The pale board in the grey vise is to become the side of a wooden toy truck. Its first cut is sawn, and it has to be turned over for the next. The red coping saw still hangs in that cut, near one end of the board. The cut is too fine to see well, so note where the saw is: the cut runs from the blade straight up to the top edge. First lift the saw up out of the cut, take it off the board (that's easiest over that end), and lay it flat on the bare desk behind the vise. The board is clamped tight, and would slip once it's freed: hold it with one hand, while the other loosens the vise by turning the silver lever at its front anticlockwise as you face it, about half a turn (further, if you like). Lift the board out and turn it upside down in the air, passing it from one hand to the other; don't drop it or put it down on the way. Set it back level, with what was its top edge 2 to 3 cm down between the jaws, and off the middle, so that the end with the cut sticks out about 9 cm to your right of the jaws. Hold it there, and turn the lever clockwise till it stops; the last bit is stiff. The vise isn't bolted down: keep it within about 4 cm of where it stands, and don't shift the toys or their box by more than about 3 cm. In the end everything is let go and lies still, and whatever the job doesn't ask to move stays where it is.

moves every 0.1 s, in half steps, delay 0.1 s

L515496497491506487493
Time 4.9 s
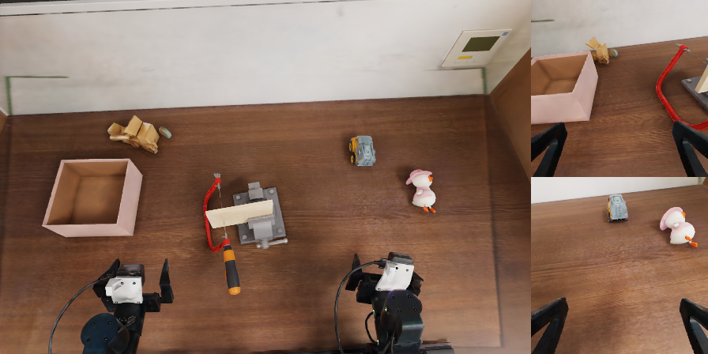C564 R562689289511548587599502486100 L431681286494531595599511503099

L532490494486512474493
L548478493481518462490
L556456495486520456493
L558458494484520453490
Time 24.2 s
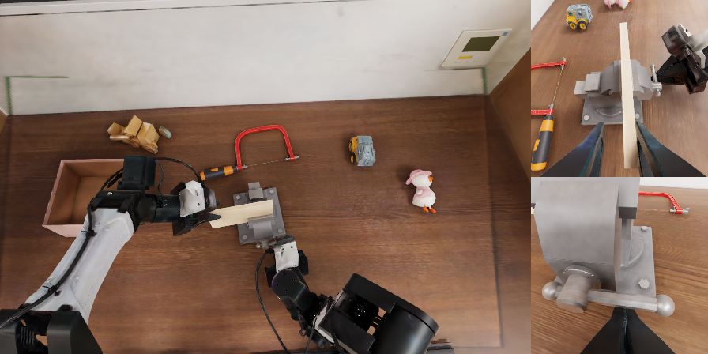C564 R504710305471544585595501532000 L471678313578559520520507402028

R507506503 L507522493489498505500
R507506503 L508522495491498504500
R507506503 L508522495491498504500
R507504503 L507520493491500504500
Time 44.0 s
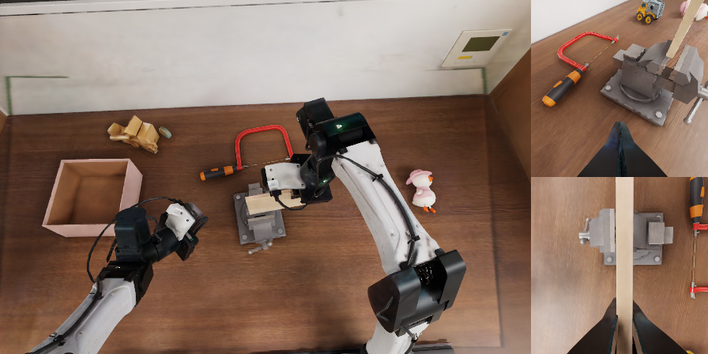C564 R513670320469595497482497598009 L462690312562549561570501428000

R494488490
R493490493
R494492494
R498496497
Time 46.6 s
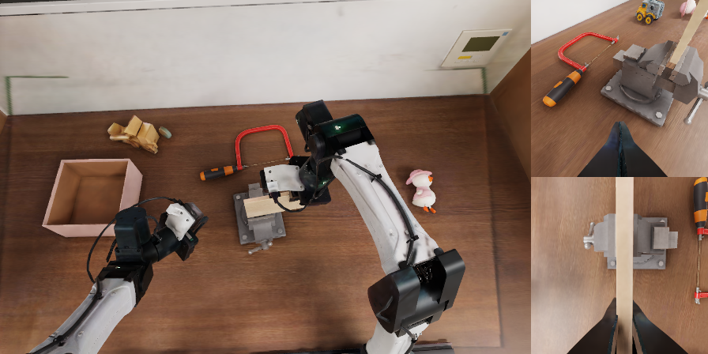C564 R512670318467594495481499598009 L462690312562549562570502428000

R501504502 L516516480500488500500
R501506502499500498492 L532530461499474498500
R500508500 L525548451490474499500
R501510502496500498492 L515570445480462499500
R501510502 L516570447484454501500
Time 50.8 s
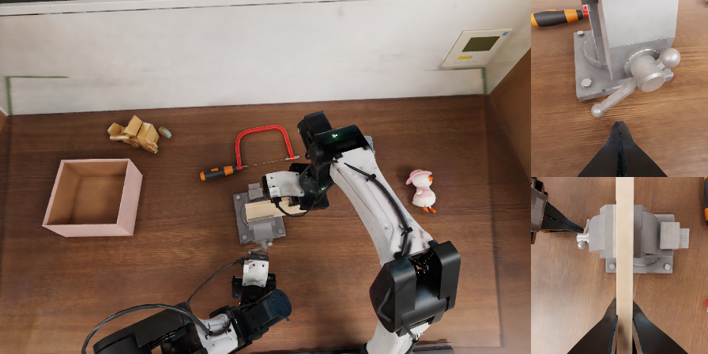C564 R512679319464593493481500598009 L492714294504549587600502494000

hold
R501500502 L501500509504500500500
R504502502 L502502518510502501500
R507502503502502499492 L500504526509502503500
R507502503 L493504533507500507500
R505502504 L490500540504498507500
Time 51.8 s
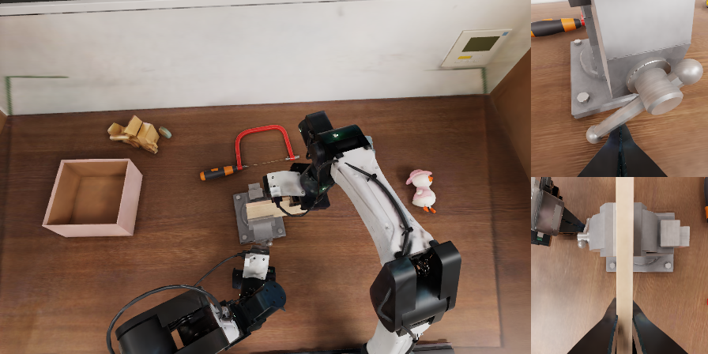C564 R513679319464593493481501598009 L492716300505544589600504492000

R504502502 L464452511504498495500
R504502502 L463440509506496494500
L473436513506494494500
L484438515506494494500
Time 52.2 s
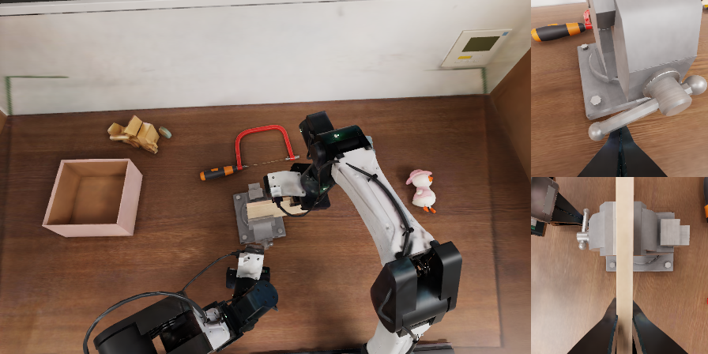C564 R513679319465593493482500598009 L488711299507545589599505490000

L486434516507494493500
L489430516507492493500
L489430516507492493500
L496426519509490492500
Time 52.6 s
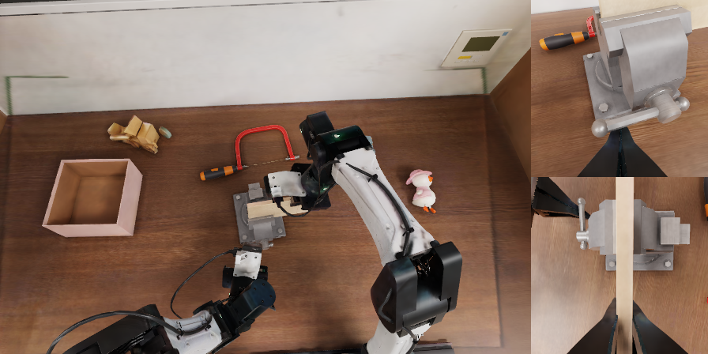C564 R513679319465593493482500598009 L488706298507547588599505489000

L501422523511490491500
L514418526512488490500
L524414527514488489500
L540420529515488486500
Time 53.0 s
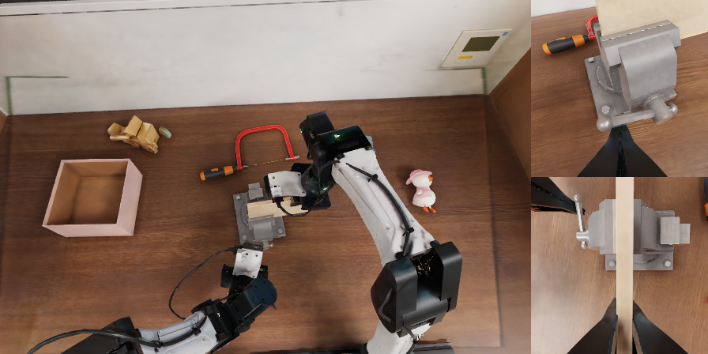C564 R513679319465593493482500598009 L488702298506549587599509488000

L547426529517488482500
L552432529516490480500
L548448526513490482500
L540464522509494487500
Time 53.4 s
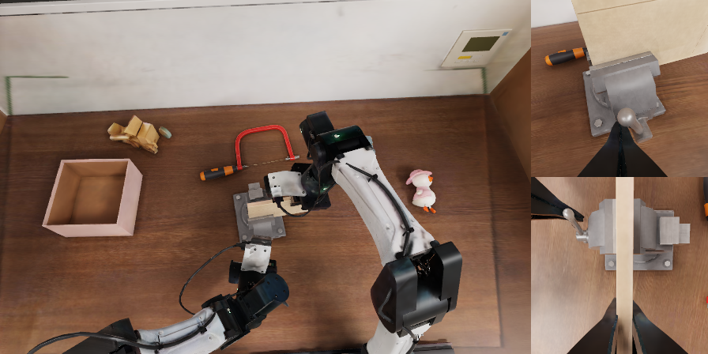C564 R513679319465593494482500598009 L493697301504546589599507491000

L534474516507496488500
L532480513505498490500
L535482511503498491500
L538482511503500491500
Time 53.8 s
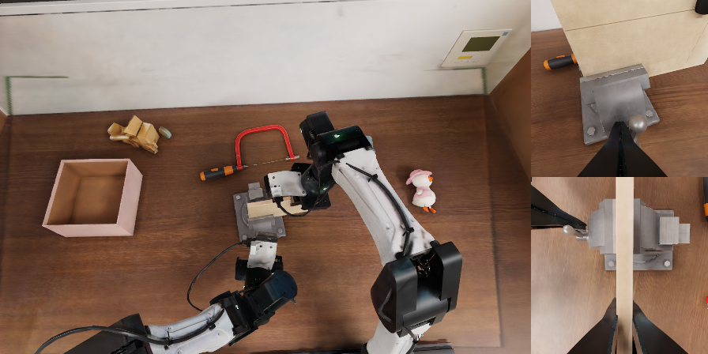C564 R513679319465593494482500598009 L496696302503544590600507494000

L535482511503500491500
L533482507502502489500
L534482504501504487500
L532480506501504487500
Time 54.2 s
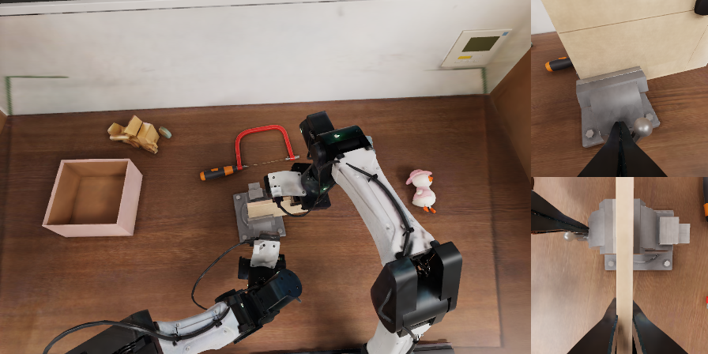C564 R513679319465593494482500598009 L496696303500543590600508496000

L534482504500504486500
L534482504500504486500
L534482504500506486500
L528482503500506488500
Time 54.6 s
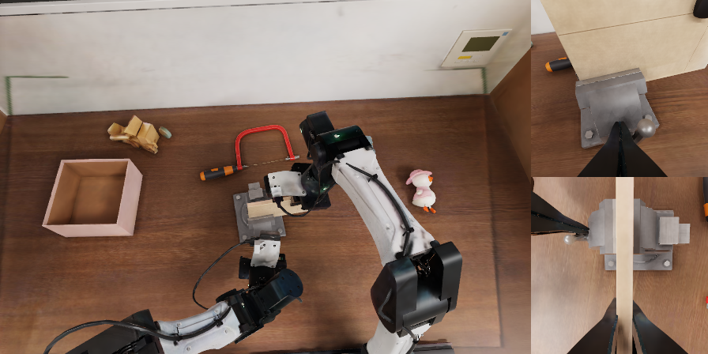C564 R513679319465593494482500598009 L496696304500542591600507497000

L522490500499506491500
L515494497498504494500
L509498496
L507500496
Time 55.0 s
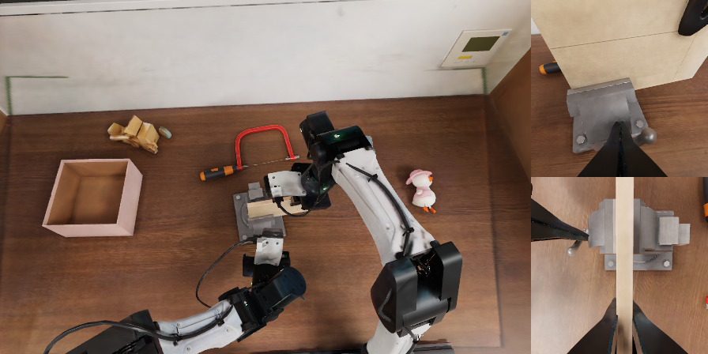C564 R513679319465593494482500598009 L499694304503542591600503496000

L502502496
hold
hold
L515508502
L529514508
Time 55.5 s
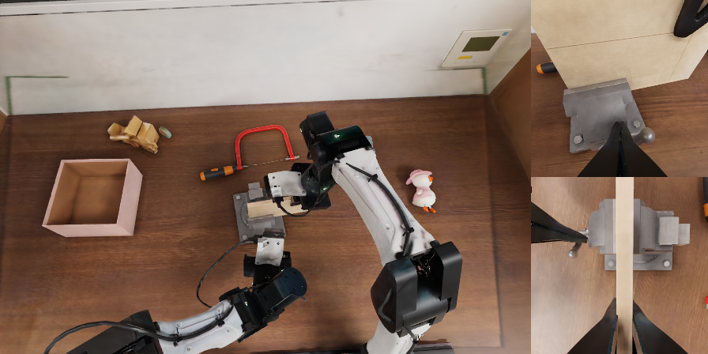C564 R513679319465593494482500598009 L500693304504542591600502495000

L531526511
L524538511
L509534506
L503538505499500506500
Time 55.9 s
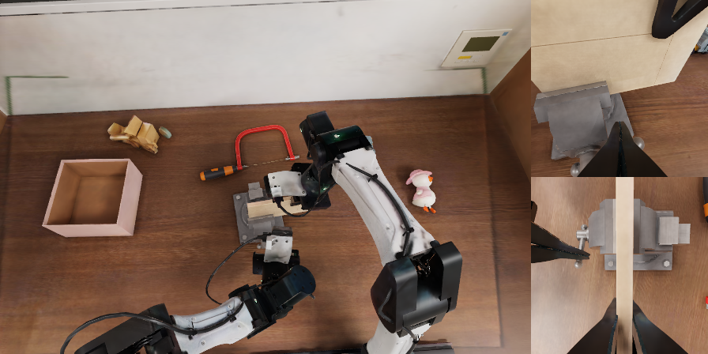C564 R513679319465593494482500598009 L505695306505541591600500494000

L499540503497500507500
L495544503497498509500
L492540503497498509500
L491540501497498509500
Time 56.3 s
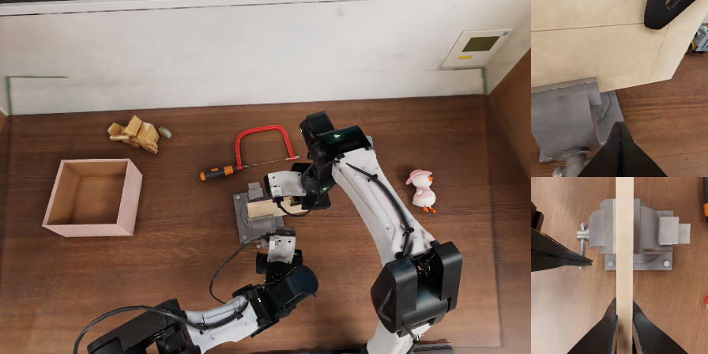C564 R513679319465593494482500598009 L507697306506541591600499494000

L489540502497498509500
L489544502497498509500
L488544500497498509500
L488538500497498509500
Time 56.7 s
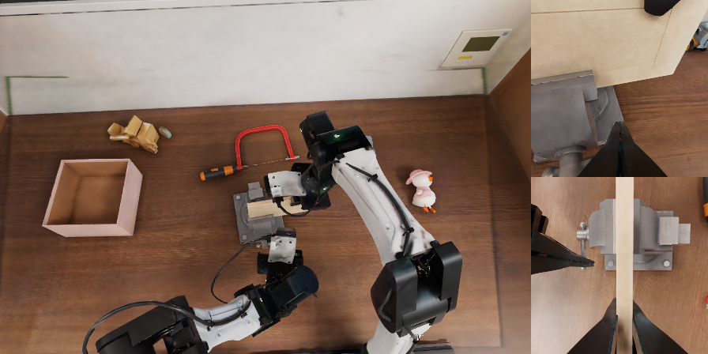C564 R513679319465593494482500598009 L507699307506540591600499494000

L487534499497500509500
L487534499497500509500
L486534497495500510500
L485534498495500510500
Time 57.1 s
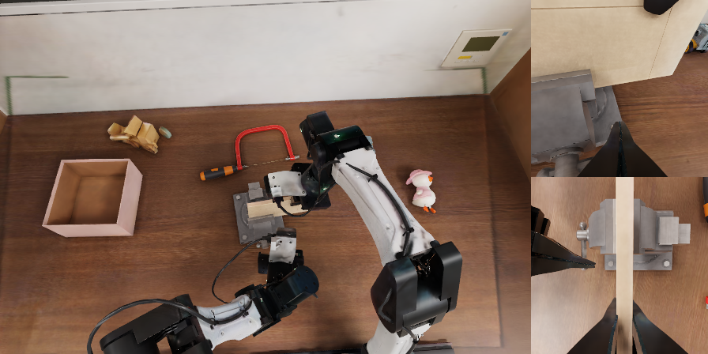C564 R513679319465593494482500598009 L508700307506540592600498494000

L483532496495500510500
L483532496495500510500
L485530495495500510500
L485532495495500510500
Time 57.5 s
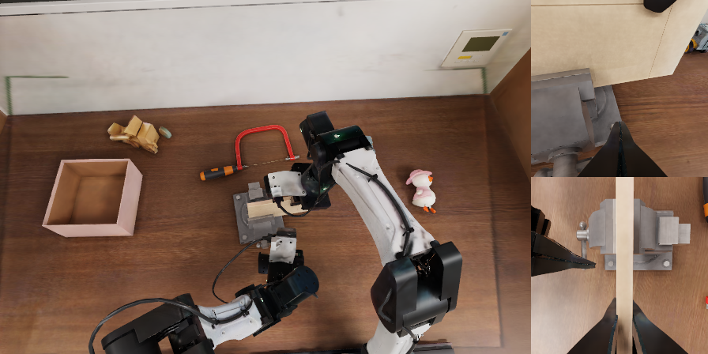C564 R513679319465593494482500598009 L508700307506539592600498494000

L483532496495500510500
L483532496495500510500
L485530495493500512500
L485532495493500512500
L485530495495500510500
L486528497495500510500
L485530495495500510500
L491508497495500510500
L495484496493500512500
R499500498500500500527 L483458485495500508500
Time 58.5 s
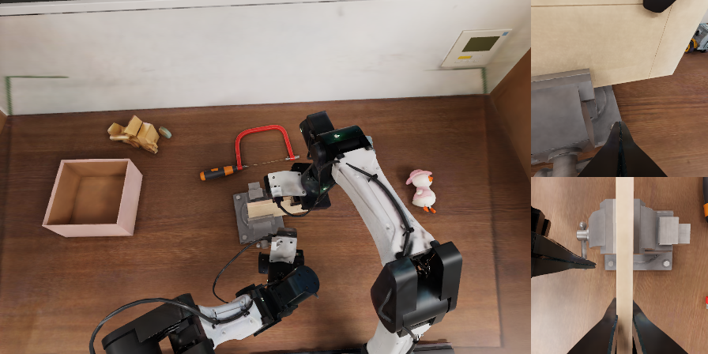C564 R513679319465593494482500598009 L508700307505540591600500495000

R497500499500500500527 L470436472
R498500501500500500518 L470432479504498495500
R507486507502500499506 L444434483508500495514
R514474507502500499505 L419446485506504498509
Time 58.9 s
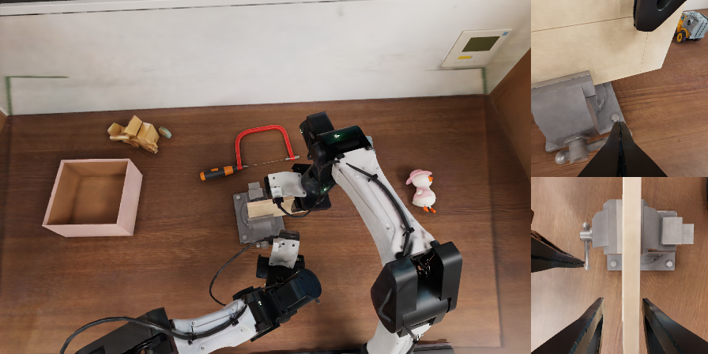C564 R514679318465593491482503598037 L507694302510546588599502488003

R514470515 L416456487507506503505
R517466522508500502500 L414452496507508503509
R517464520507498500500 L410460496505510504510
R517464520507498500500 L410466496505512504505
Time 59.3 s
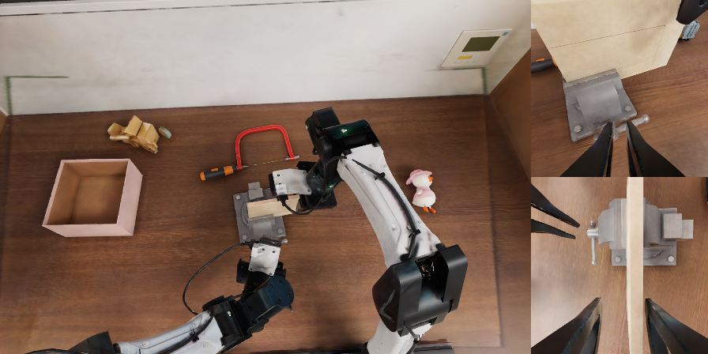C564 R517674318466593491483503599039 L496689297519547586598500478018

R510476520507498500500 L433474500506508506500
R509486518506498501500 L441484500505506508511
R510488515 L442490499504504509511
R510486515 L438488499504502507506
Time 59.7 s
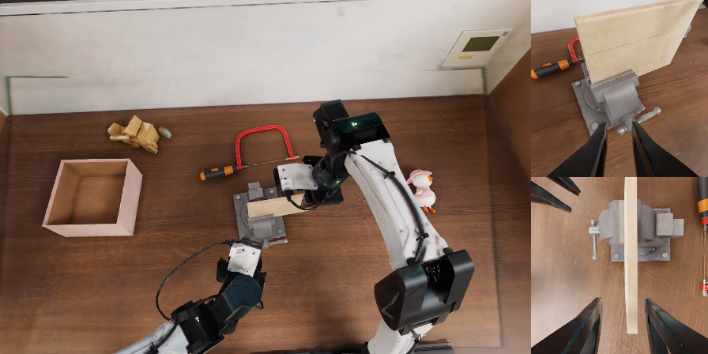C564 R518670318465593492483502599039 L491687296526547584596499471026

R506488517 L444484502506500506500
R505494516 L450488504504498507500
R504496517 L453490504504498507500
R505500516 L453492504506496506500
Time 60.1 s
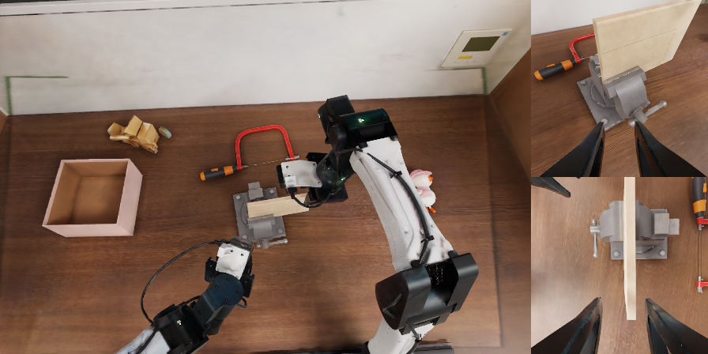C564 R519667318465593493483501599039 L486685295530548582594500466029

R504500517 L453492504506496506500
R505502516 L453494504504494507500
R504504517 L456494505506494506500
R502508518 L462494508506492506500
